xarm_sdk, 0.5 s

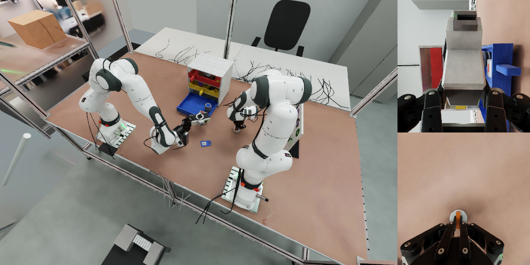R 389 -334 29, 0 -1 -100, -54 -84 0, 12. L 233 -24 131, 96 -27 -3, -3 2 -100, 43. Camera -466 -403 1069, 53 25 -81, 43 -90 0
right.set_servo_cartesian([388.5, -333.8, 28.9, 179.7, -0.3, -33.0])
right.set_gripper_position(116)
left.set_servo_cartesian([233.5, -23.9, 131.4, -91.8, 0.4, -105.9])
left.set_gripper_position(419)

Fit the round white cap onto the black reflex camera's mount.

right.set_servo_cartesian([388.1, -333.3, 81.3, 179.8, -0.3, -33.0])
right.set_gripper_position(0)
left.set_servo_cartesian([233.5, -24.0, 131.6, -91.9, 0.4, -105.9])
left.set_gripper_position(29)
